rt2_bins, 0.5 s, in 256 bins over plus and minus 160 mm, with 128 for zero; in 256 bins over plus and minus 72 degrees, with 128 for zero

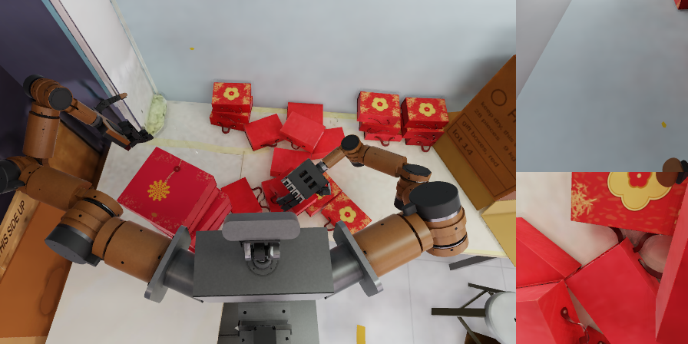R 309 -181 143, 27 -9 -96, 0 -100 9, 102, tips -83 -46 166, -153 -177 136, -125 -197 138, -37 -90 44, -19 -109 34. L 553 481 469, 82 -57 8, -37 -62 -69, 151, tips -95 46 167, -184 208 114, -160 232 111, -37 90 42, -18 109 35. Camera -213 -3 1569, 40 1 -92, -2 -100 -2

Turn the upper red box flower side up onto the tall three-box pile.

0 145 135 157 128 128 128 88 128 128 128 128 128 128 128 128 128 128 128 128 128 128 128 128 128 128 128 128 128 0 128 128 128 128 128 128 128 128 128 128 128 128 128 128 128
